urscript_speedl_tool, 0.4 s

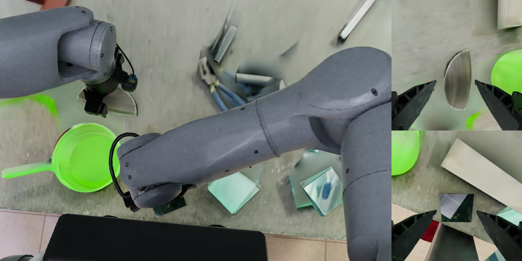R -64 879 38, 4 99 -10, 93 0 37, 78. L -189 871 254, -1 100 -4, -25 -4 -97, 78. Camera 903, 0 98 19, 100 0 0

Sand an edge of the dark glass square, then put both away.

speedl(in_tool([-0.001, 0.002, 0.005, 0.00, 0.00, 0.00]), a=5) # right
rq_move(0) # right
speedl(in_tool([0.000, 0.000, 0.012, 0.00, 0.00, 0.00]), a=5) # left
rq_move(0) # left
